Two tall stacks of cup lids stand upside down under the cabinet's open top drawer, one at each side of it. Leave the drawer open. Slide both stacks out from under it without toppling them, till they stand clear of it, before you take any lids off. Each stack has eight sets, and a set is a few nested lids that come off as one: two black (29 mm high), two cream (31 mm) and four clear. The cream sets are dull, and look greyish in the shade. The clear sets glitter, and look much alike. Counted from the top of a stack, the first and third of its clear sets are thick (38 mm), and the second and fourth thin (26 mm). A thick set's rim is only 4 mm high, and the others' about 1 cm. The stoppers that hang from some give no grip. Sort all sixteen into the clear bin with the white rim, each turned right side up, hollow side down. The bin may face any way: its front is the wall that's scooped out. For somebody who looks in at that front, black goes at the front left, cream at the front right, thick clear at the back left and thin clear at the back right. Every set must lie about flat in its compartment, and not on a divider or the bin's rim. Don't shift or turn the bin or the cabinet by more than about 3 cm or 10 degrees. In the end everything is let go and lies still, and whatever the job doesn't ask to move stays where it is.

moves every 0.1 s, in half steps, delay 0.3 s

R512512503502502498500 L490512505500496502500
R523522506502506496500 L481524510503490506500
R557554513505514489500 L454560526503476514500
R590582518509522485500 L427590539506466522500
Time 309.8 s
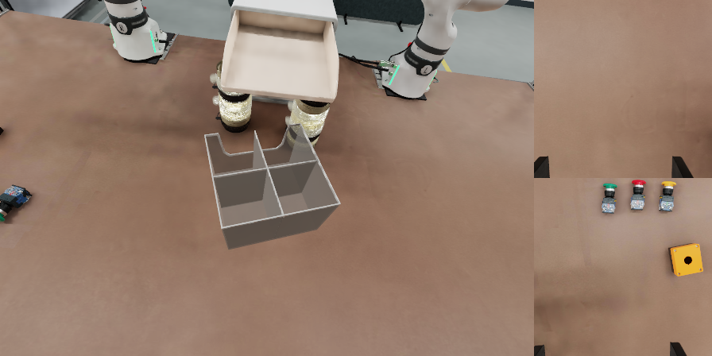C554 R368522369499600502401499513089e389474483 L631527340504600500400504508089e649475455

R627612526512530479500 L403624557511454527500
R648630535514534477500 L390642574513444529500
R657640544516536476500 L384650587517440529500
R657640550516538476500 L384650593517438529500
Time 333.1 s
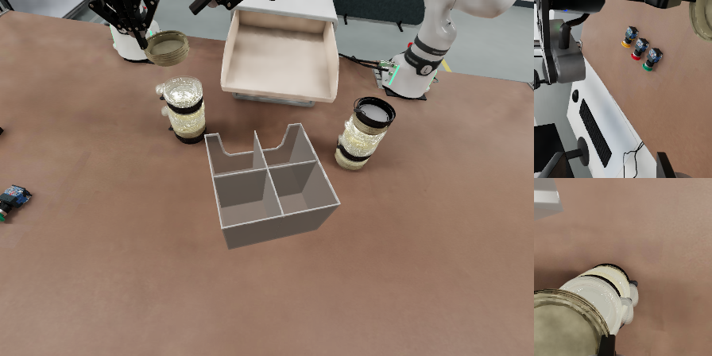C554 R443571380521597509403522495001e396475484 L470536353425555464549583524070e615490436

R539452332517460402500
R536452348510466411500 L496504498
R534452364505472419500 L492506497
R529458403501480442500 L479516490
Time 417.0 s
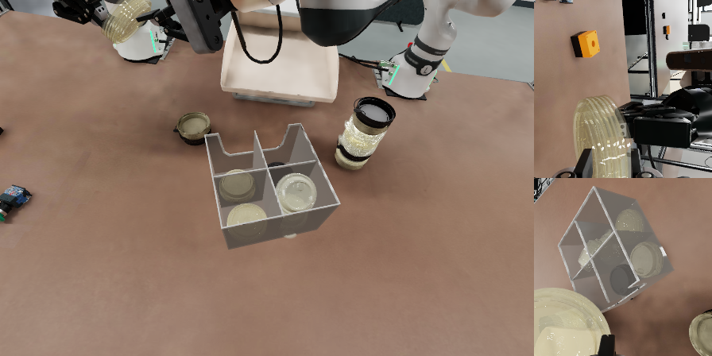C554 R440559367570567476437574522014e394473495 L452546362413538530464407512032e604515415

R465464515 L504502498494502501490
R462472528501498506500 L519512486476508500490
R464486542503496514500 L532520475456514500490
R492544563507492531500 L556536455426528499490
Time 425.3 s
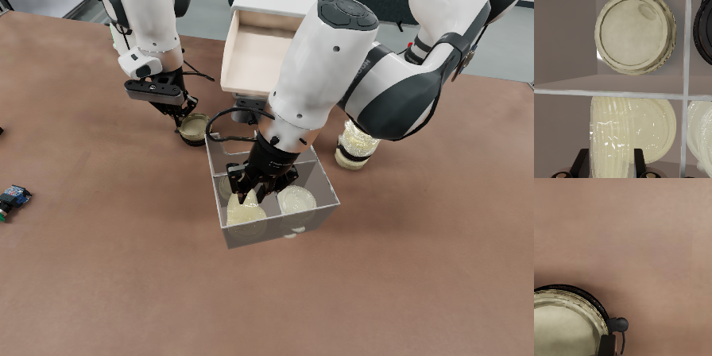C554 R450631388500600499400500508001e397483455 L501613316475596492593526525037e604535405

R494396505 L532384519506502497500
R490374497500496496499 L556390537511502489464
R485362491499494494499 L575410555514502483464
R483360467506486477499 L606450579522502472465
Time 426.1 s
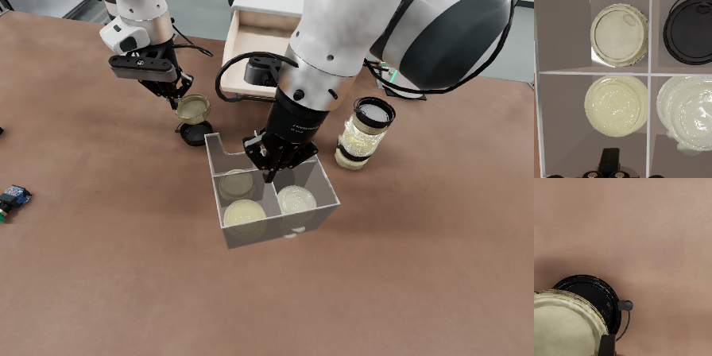C554 R450609384509599506400509502001e398478467 L513594320485599498595515526001e608524407

R509342357519460406500 L559498553509502485500
R518346352517462400500 L540494541505502491500
R526348349515464396500 L531492535505502493500
R528362363509472403500 L529492531503502494500
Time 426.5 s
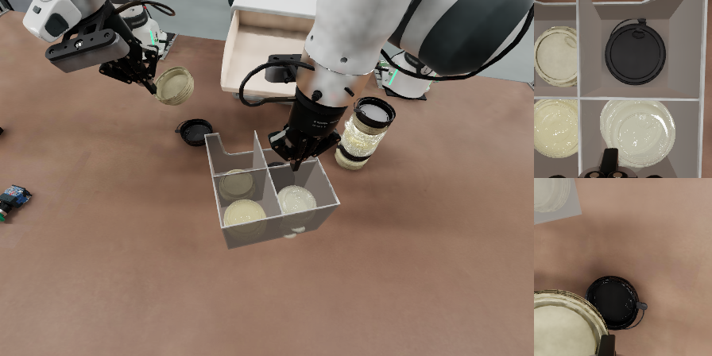C554 R445587369538590520410541488001e391481461 L523596326495600505596503527001e611518408

R527372377504476413500 L529492529504502496500
R528400411500484434500 L527494530504502496500
R531416439498488452500 L521500530504502496500
R531430467495492468500 L513510531506504495500
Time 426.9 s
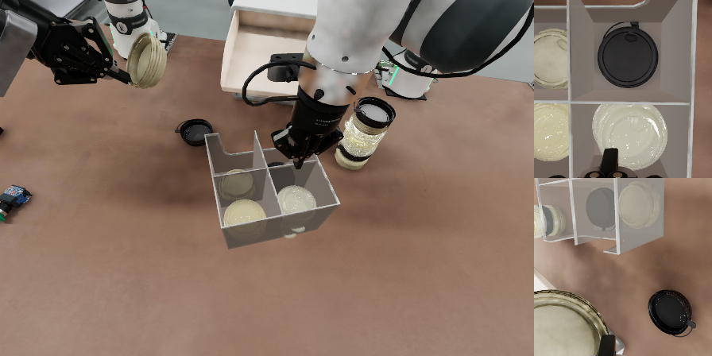C554 R444570350568565535437576482001e379493442 L524595327496600505596502527001e612515409

R533436485494496478500 L505522528506504497500
R530440495492496483500 L498526520506502499500
R528444499493498485500 L495522509
R526448500495498486500 L494510499
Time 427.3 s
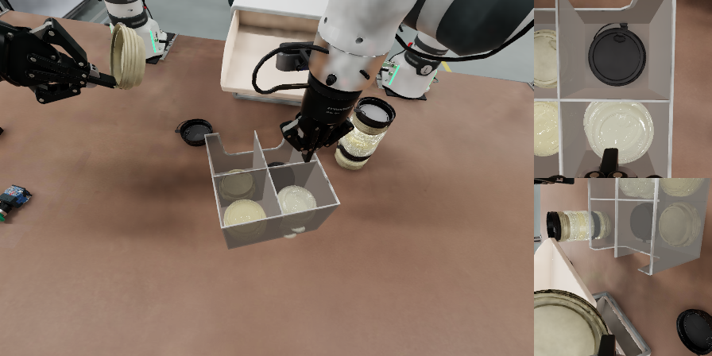C554 R444567343575554539450584481001e374504431 L528593330498600505597500526001e614512411

R524452500495498486500 L491502493
R516460501495498490500 L489500491
R510474501495500494500 L489500493
R504486504 L490500497
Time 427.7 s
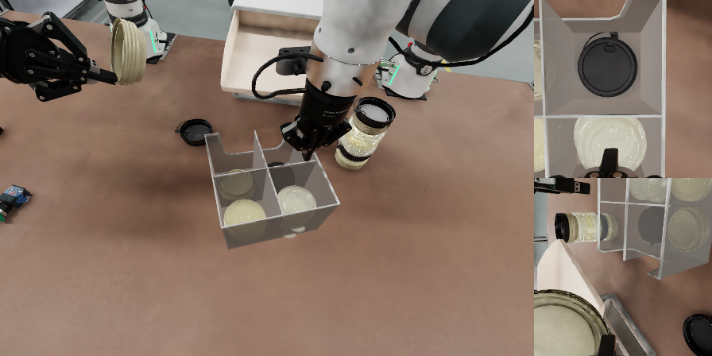C554 R447563342577551538453586480001e374504431 L529595332500600507597499526001e614511411

R500496504 L490502497
R499502506 L492502499
R497504506 L492502499
R497506506 L494502497
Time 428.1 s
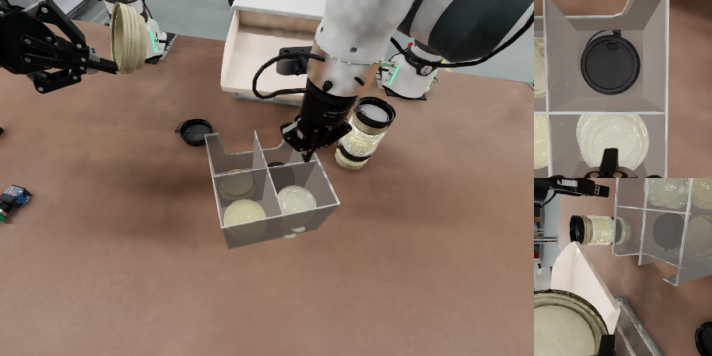C554 R448559342578550538455587478001e375504431 L528595331499600506597500526001e615511411

R496506504 L496502496
R496504502
hold
hold
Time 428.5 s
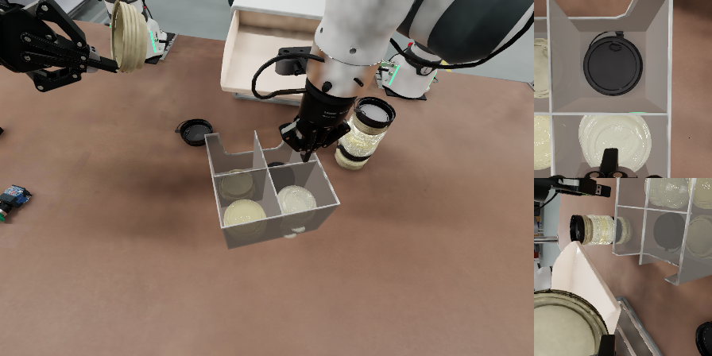C554 R448559343578550538455587478001e375503432 L527595331498600507597500526001e614512410

hold
L500498504
L502498504
L502498504
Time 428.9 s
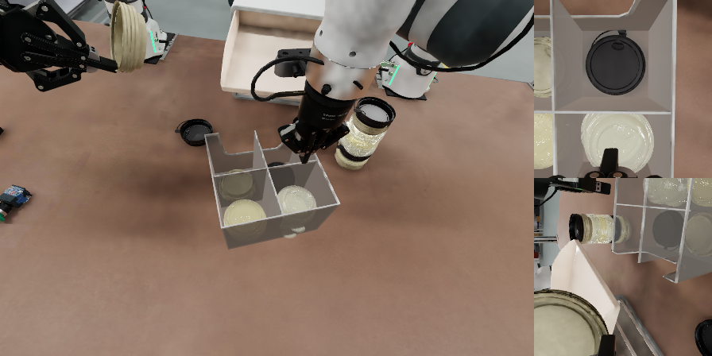C554 R448560343578550538455587478001e375503432 L527596330497600507596501526001e614512410

L502498502
L504498502
L504498502
L504498502
L492488505498500502500
L481476510495498509500
L450444521488494521540
L423414533479490534540
L400382551474486547540
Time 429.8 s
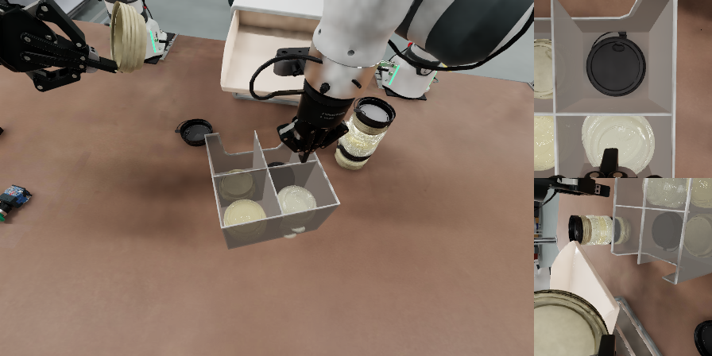C554 R448560343578550537455586478001e375502432 L526595331496600507597502526001e614511411

L394362568471482553540
L397354578471480557540
L401356581471480557528
L403362579473480559515
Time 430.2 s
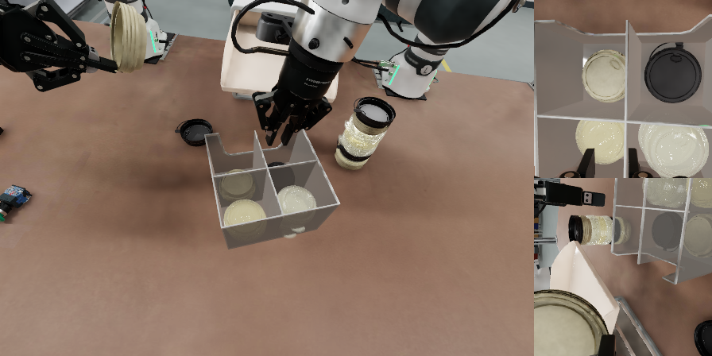C554 R448560343578550537455586478001e375502432 L506580334473596495592528528041e616505416

L401366575473480561500
L402374569475482559500
L402380567477484558500
L414410552482488546500
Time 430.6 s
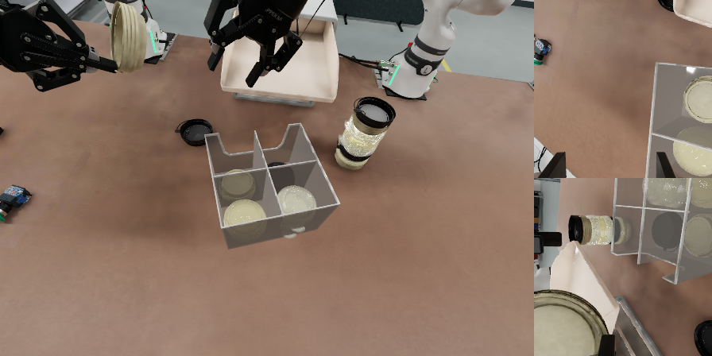C554 R448560343578550537455586478001e375502432 L486555343444580478575560528069e619495425

L429436537485490536500
L445478509490492521500
L449508489493494513500
L443530473495496507500
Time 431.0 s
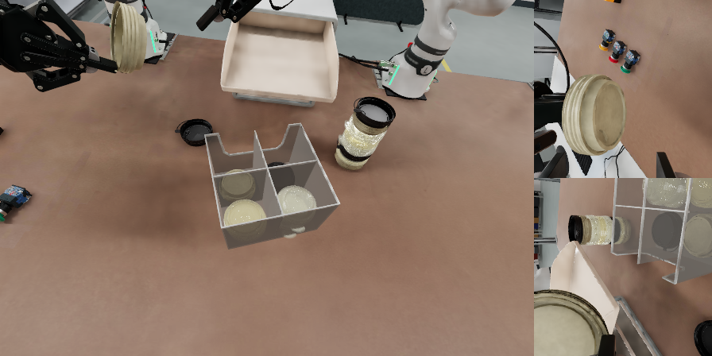C554 R448560343578550537455586478001e375502432 L470539352427560468554580525069e617493430

L432540464494498505500
L433536466497498506500
L439532469497498506500
L456518478496498504500
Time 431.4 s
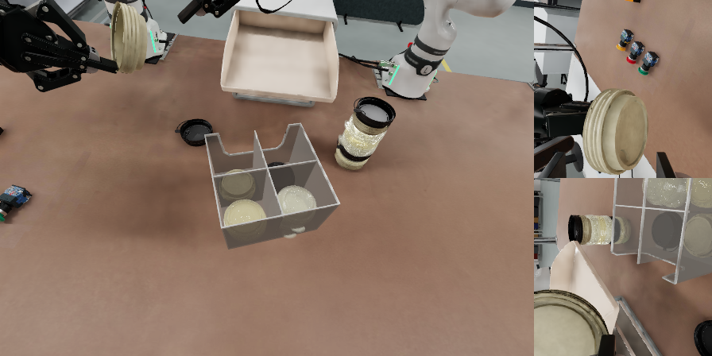C554 R448560343578550537455586478001e375503432 L464541351426557465552582525069e612496429

L470506485
L483496492
L489494495
L494496497
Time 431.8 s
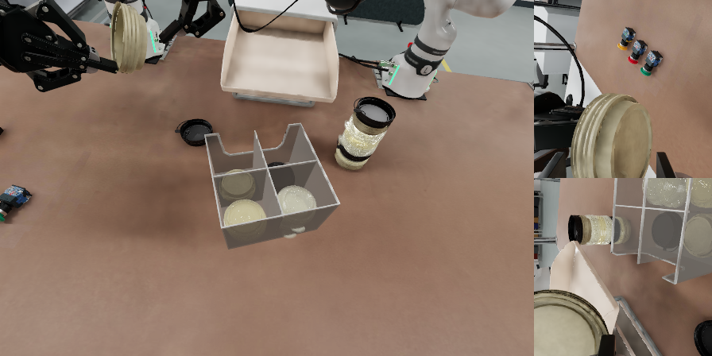C554 R448560343578550537455586478001e375503432 L457546348425556465550583525069e606502426

L496498498
L496500498
L496502498
L496502498
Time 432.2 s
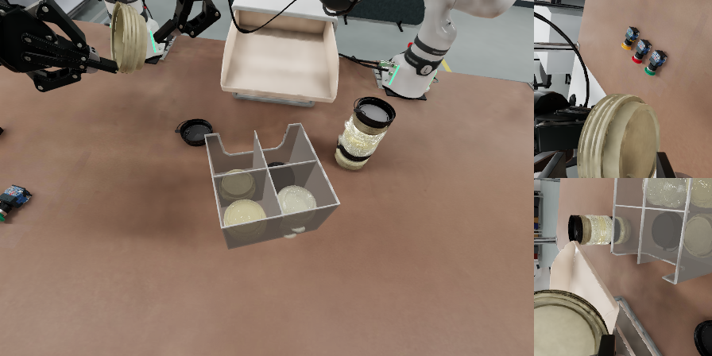C554 R448560343578550537455586478001e375503432 L456545347425555465550583524069e605504426

hold
hold
hold
hold
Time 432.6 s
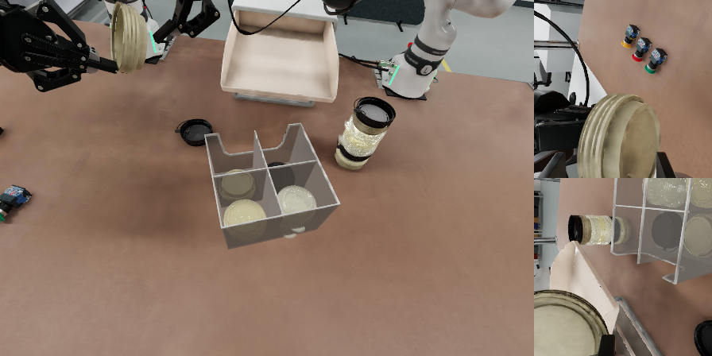C554 R448560343578550537455586478001e375503432 L456546347425555464550583524069e605504426

hold
hold
L500498500500500502460
L500498500500500502460
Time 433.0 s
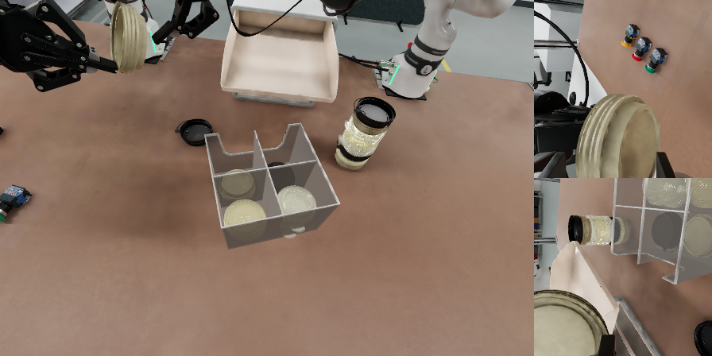C554 R448560343578550537455586478001e375503432 L456546347425555464550583524069e605504426

L500498500500500502460
L500500502500500500460
L502504502500500500460
L502502502500500500461
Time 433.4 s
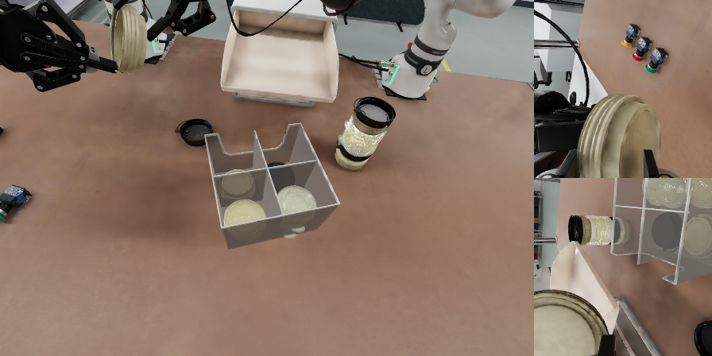C554 R448560342578550537455586478001e375503432 L456545347425555463549584524040e605504426

R502500502502498498524 L502502502500500500461
R502500502502498498524
R500498502502498498524
R496496500502498498510
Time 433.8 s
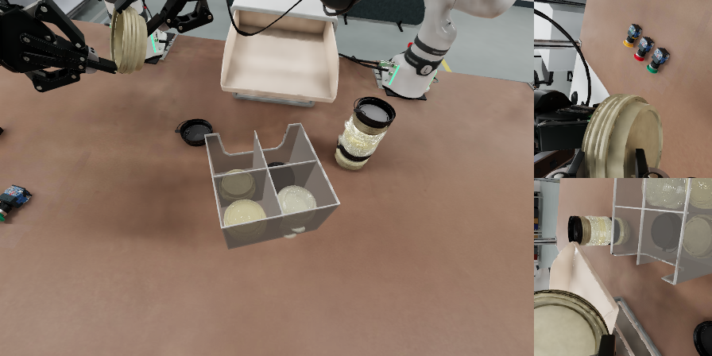C554 R448560342578550537455586478001e375503432 L456545347425555463549584524039e605504426

R477484490 L502500502502500500490
R458474480 L504502502504498500490
R445468475 L514510501520488504490
R441470473 L524518502537478507490
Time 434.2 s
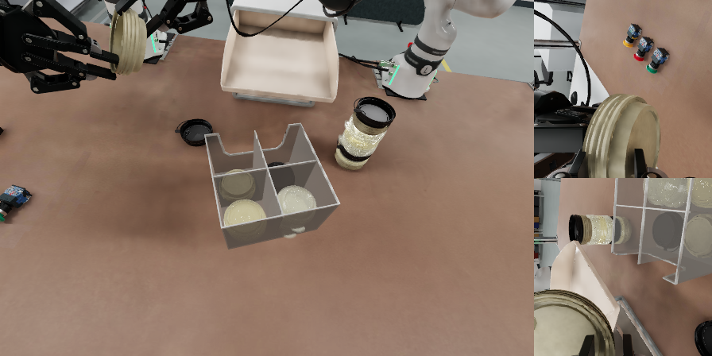C554 R448559342578550538455587478024e375503432 L456546347425555464549584524038e604504426

R456482480 L542534500563458508490
R471492489 L558544501583444510490
R489516509503504512500 L571548504595432511490
R498534526502504520500 L577546511601424511490
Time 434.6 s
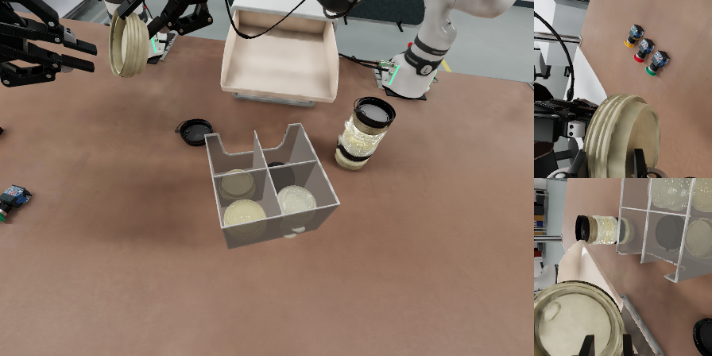C554 R441554339579549538457587477024e373506430 L457548346426557464542581541038e605504426

R510572561501510538500 L582544517601418511490
R519604597499514554500 L582544519601414509490
R525636636497520573500 L582546521599408507490
R521654667494524585500 L580546521597406505490
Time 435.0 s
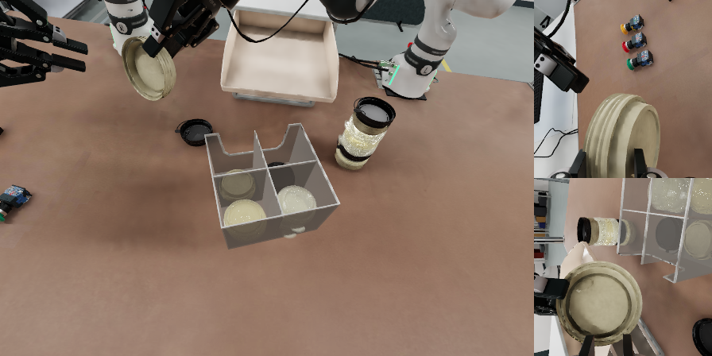C554 R442556339579549537456587478024e375504432 L465557344434568468512551585038e605502427

R511666684490528591500 L578546521591402506490
R500670691487530594500 L576546523589400504490
R489670688484532592500 L574546523585398502490
R485666682480532588500 L573546525583396502490
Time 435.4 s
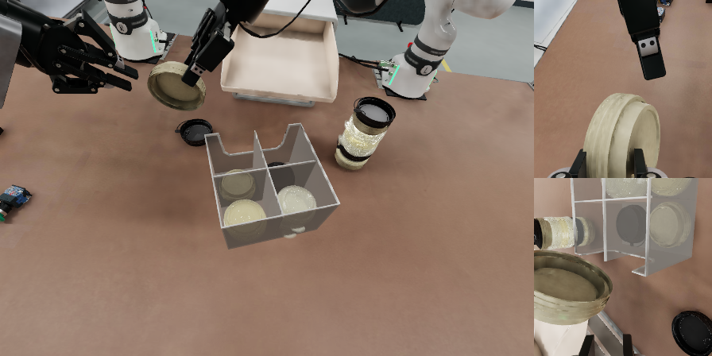C554 R453575354565570530432571483024e383491444 L476566343445579474464506593037e606500430

R484660674477534582500 L570544524576392501490
R487654666473534579500 L568542524574390499490
R485634644474530569500 L562540522568394496490
R485612624473526559500 L556538523562398496490
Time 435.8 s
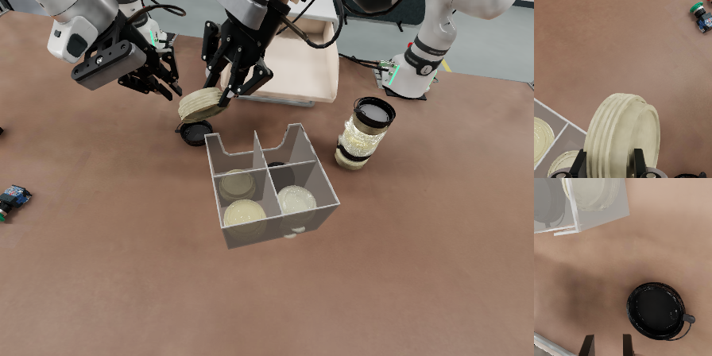C554 R459600378536592518408538493024e395480462 L486575343458588480420474554037e605499432

R479574582478518542500 L540528520550416495490
R474546549482512528500 L524520518538434499490
R474522519487506515500 L506512518526462500490
R474510502491502509500 L494506517518482502490
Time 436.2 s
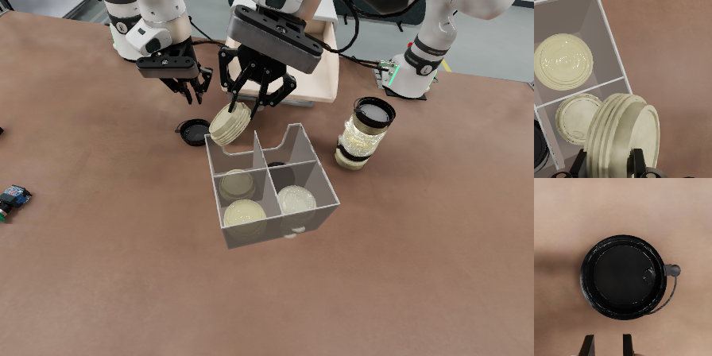C554 R462619399507600505400507505024e402478468 L498582344470594487405469495037e605499432

R476506498493500507500 L488500517512494503490
R476506498495500507500 L487498515510498503490
R476506498495500507500 L487496515510500503490
R476506498495500507500 L487496515508502503490
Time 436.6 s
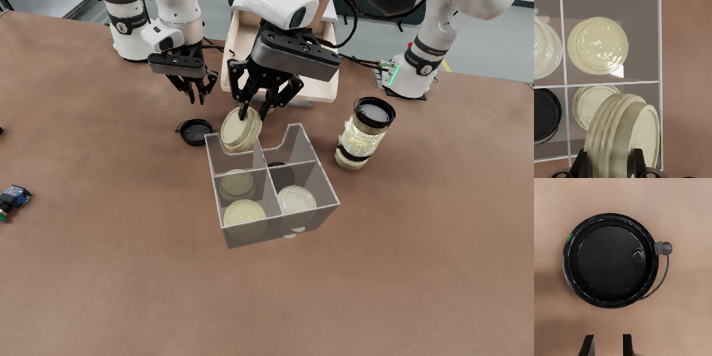C554 R462621402503600503400503507024e403478469 L500584344473596489407471477037e604500432

R478506500494500505500 L489496511506502501490
R484504501 L491500507
R488500501 L494502503
R492496501 L498502500
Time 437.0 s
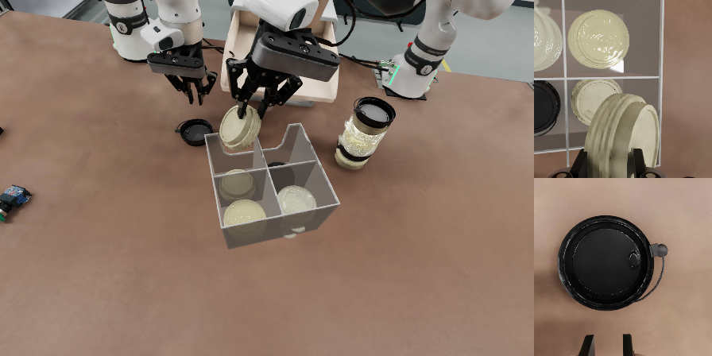C554 R461622402501600501400501507024e403478469 L499583346472596491408471474037e604500432

R496494498
R498492498
R498492498
R498494500
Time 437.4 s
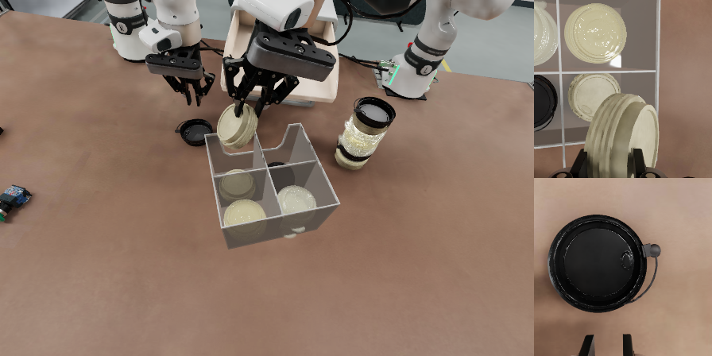C554 R459623402501600501400501508024e402478469 L498584346472596492408471475037e603501432

R498496502
hold
hold
R502502504
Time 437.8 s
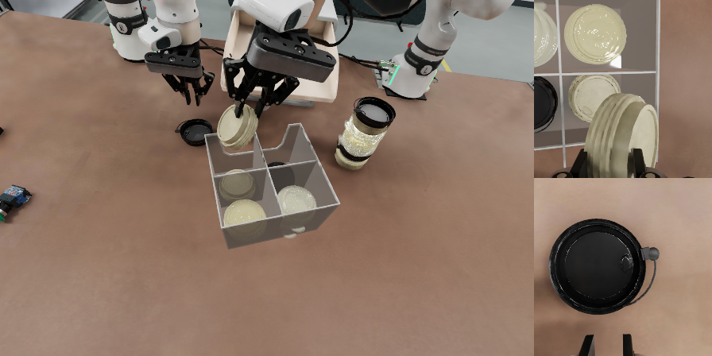C554 R459622401500600499400500507024e403478470 L498584346472596492407471476036e603501432

R504502502
R504500502
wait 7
R497506492 L502508500
R490512483 L500518500
R478530460 L496548496
R466546439 L493578495
R465560427 L487606491
R471572420506500495500 L479624486
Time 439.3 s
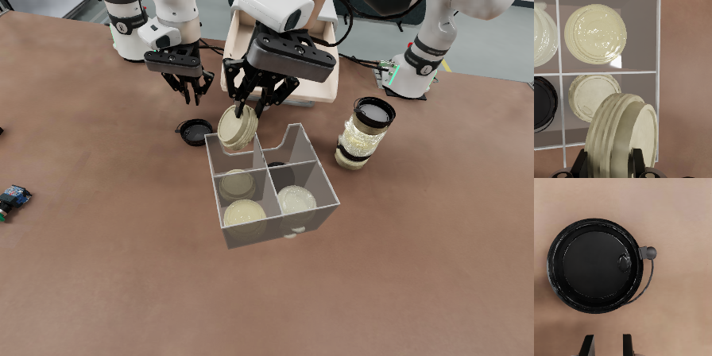C554 R457622401499600499400499507024e402478469 L498584346473596493407472475036e602502432

R486574437505500493500 L477618486
R498570452505500493500 L476604484
R507562471503500494500 L481578486
R512554483 L481558488
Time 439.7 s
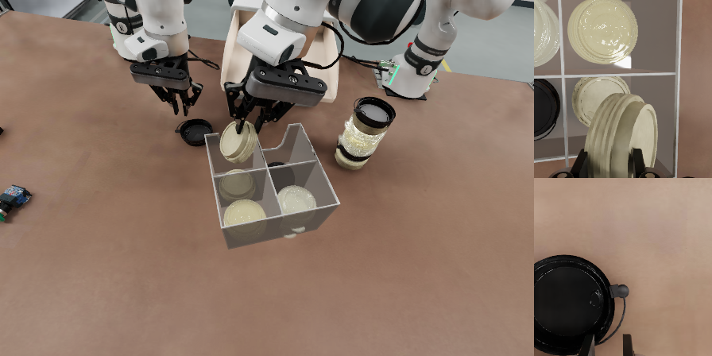C554 R450628391498600498400498507024e400480461 L498599346474596493407473475036e600505430

R513540489 L481540488
R511530493 L481532488
R511522493 L481524488
R509518491 L483518488
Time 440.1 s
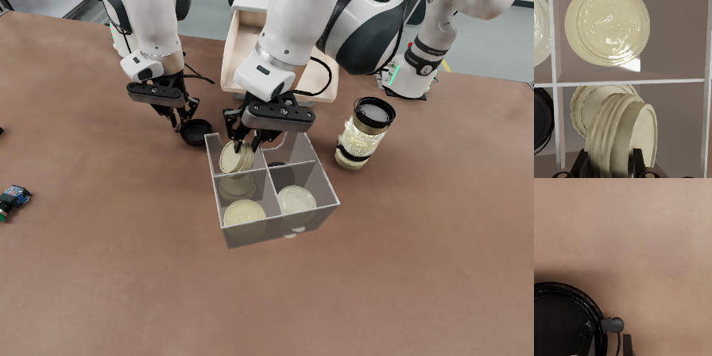C554 R450634389500600500400500508024e398484453 L497609345474596493407473475036e597510428

R509516491 L483514488
R507516491 L483512488
R507516493502498500476 L483512490
R506514495502500500476 L483512490
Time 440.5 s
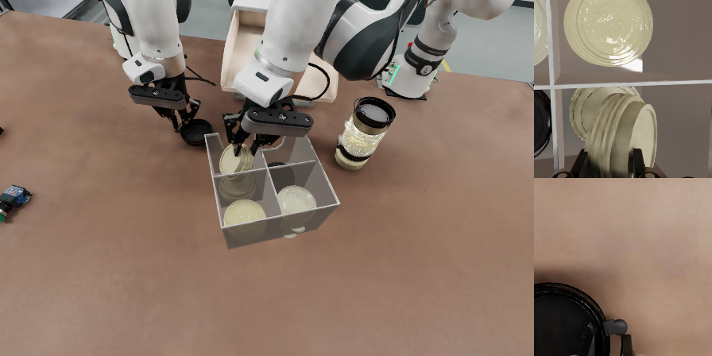C554 R450635389500600500400500508024e398485452 L497611345474596493407473475036e597511428

R504510496502500500476 L485512491498502504514
R502504498500500500493 L489510493500502502507
L493504495500500502507
R498500504 L498500496
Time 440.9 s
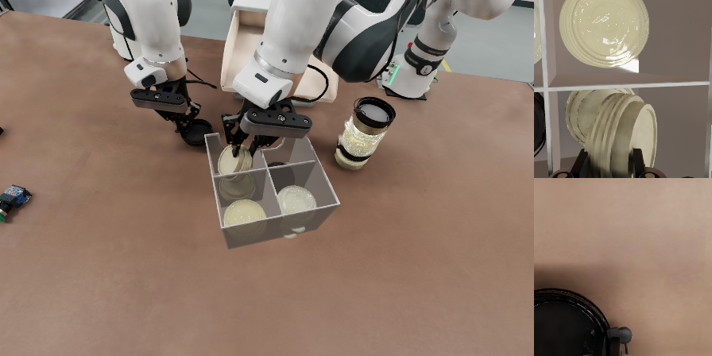C554 R451637388500600500400500507003e399486450 L496612345473596493407472476036e597511427

R499494506 L502490502
R499486506 L506482503
R499472506 L511462507
R499456506 L517442508
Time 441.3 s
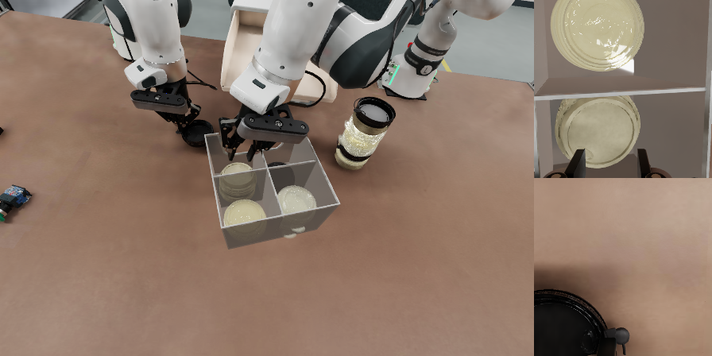C554 R451637387500600500400500507002e399486450 L495613343472596493408471476042e596513426

R499426506 L523410514500502498500
R495396507 L530382519502504498500
R488372499504496496499 L526378524494520497500
R483360494503494494499 L522384524486536497500
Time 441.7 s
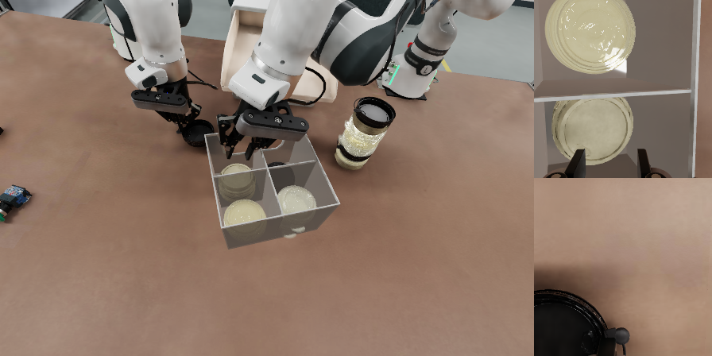C554 R452635387501600500400501508001e399485452 L493608342470595491408469476042e597511427

R479356470508484477499 L512402525470564499500
R479358450515478464499 L505418530458586500500
R481348419519468444499 L499424530446600499525
R486338397523462428499 L497424530438606500525
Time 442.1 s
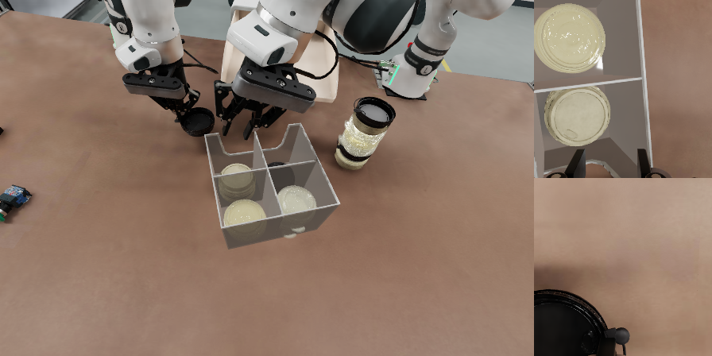C554 R453619384505600503400505506001e398481460 L491590343465593490407464493042e601505429

R495328380522458414499 L497420532430608498524
R504324367519458406499 L497418534425608497510
R513328360517462400499 L497416536419606493500
R521332357515464396499 L495416537417604490500
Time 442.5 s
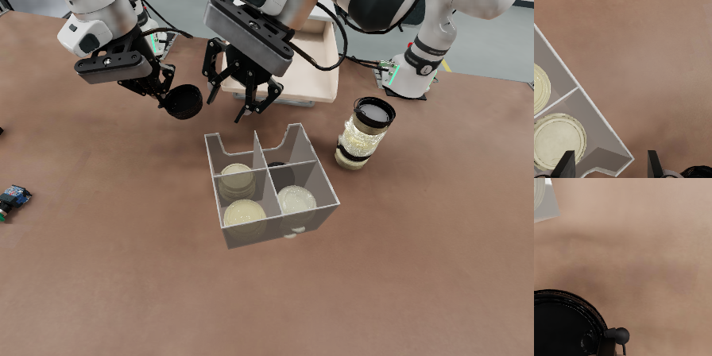C554 R447597372530594516406532492001e393480461 L485578344454587485421467552068e605500430

R524350369509470403499 L493418537413600488500
R525364383506474411499 L491420537408598486500
R526394415502482434499 L491422537404594485500
R527412443497486450500 L489422537402590483500
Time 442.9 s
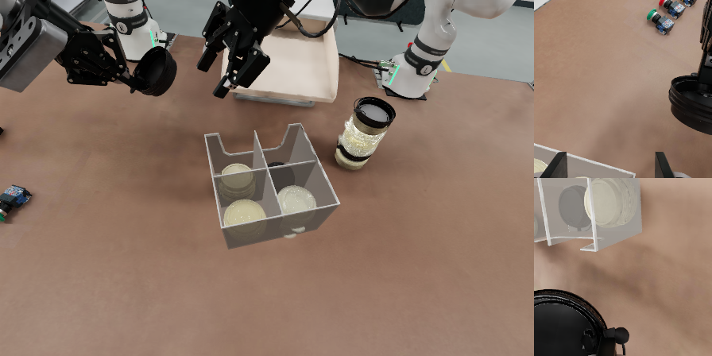C554 R445574354562572532429569483001e382489446 L480564346442579478463498593068e610496431

R529428469495492466500 L489422537398586479500
R529434489494494474500 L487422537395584478500
R526440500494494480500 L487426537397578477500
R524444504494496482500 L485430538399572477500
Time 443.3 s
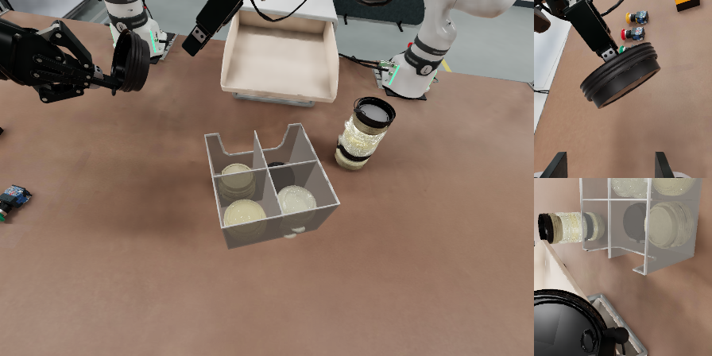C554 R445568343575555538448583482001e375502432 L474551348433568471509546588068e614494431

R522448502495496484500 L485450532416556480500
R520450502495496484500 L482470528430544480500
R514458503495496486500 L472502519455528486500
R506472503497498492500 L459526508473518490500
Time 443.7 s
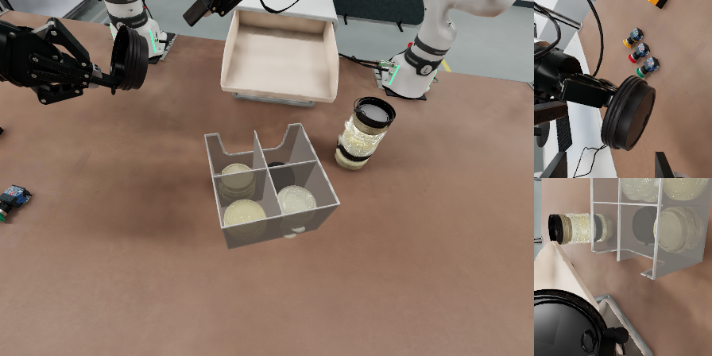C554 R447566342576553538450585481001e374504431 L469538349425557466540579546068e615493430

R500486502 L444542497485510493500
R496494504 L429550489490506497500
R496498504 L429546489492504497500
R498500504 L435540490494504499500
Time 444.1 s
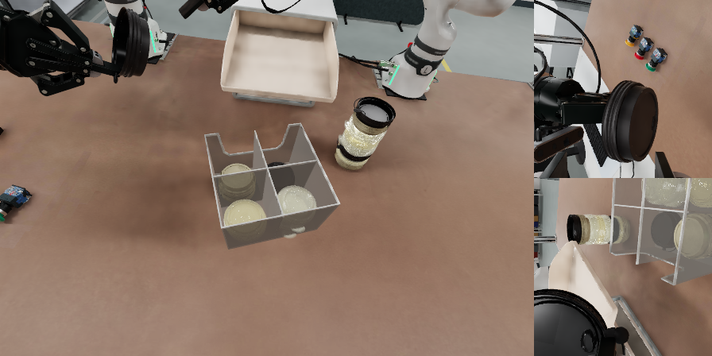C554 R449560342578550538455587478001e375504431 L466538349425555464548583528068e614495428

L452524498494504499500
R500502504 L468512503494502497500
R500502504 L481504508493502495500
R500504504 L487500513493502495500
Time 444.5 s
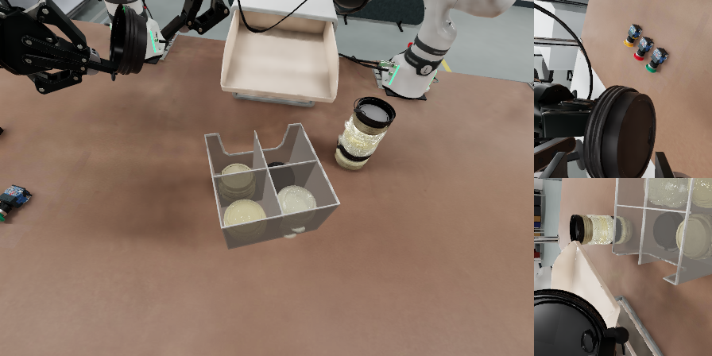C554 R448560342578549538455587478001e374504431 L459545346424554464547584527068e608502425

R500504504 L490500517495502494500
R500504504 L492504517495502494500
L492506517495502492500
L493506515497502494500
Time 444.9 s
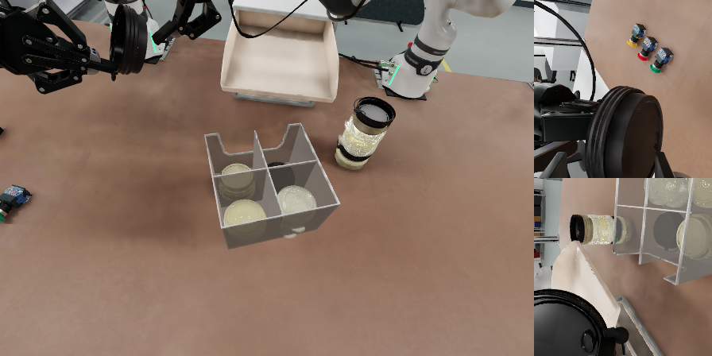C554 R448560342578549538456587479001e374504431 L457544345423553464547585526068e606504424

L495504511
L500500504
L502500500
L504500498
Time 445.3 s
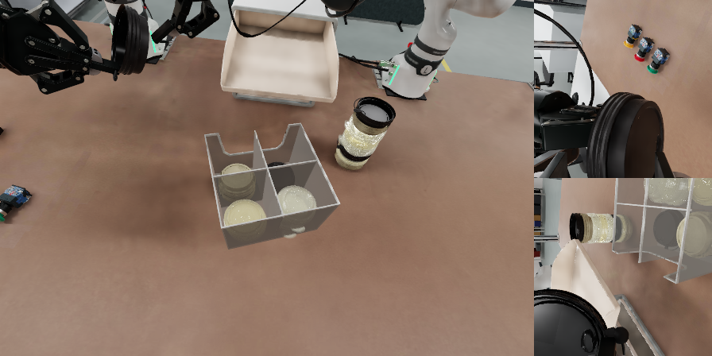C554 R448560343578549539455587479001e374504431 L456545347424555464549584524068e605504424

R500502496
R500502496
hold
hold
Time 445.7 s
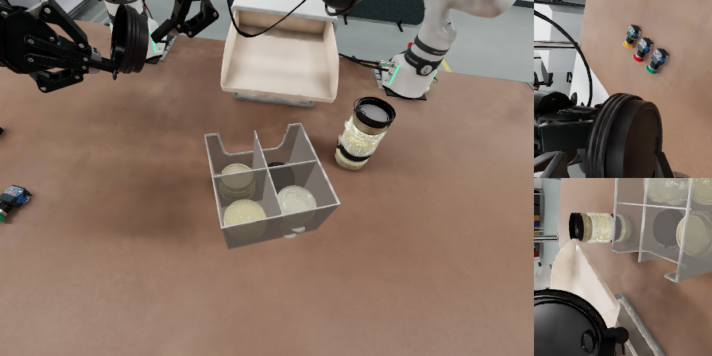C554 R448560343578550538455587479001e374503432 L456545347425555464549584524068e605504425

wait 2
L502500500500500500460
L500500500500500500460
L502500500500500500460
L502500502500500500460
L500498502500500500464
